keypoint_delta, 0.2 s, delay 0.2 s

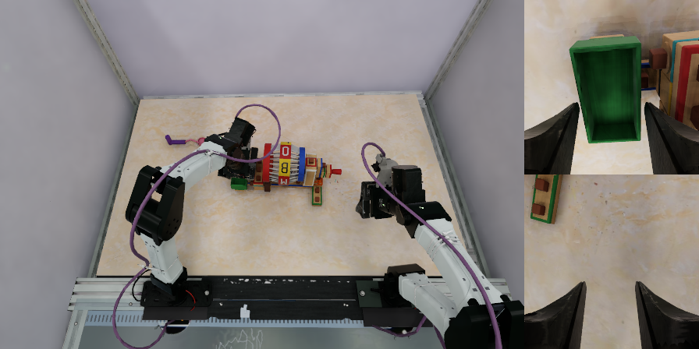R 273 862 383, -26 77 59, 97 19 17, 48. L -107 901 516, 6 92 39, 99 0 -15, 63. Camera 959, -3 87 50, 100 4 0

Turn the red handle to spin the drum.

R485468536495500492464537424 L460446551501451567552464557
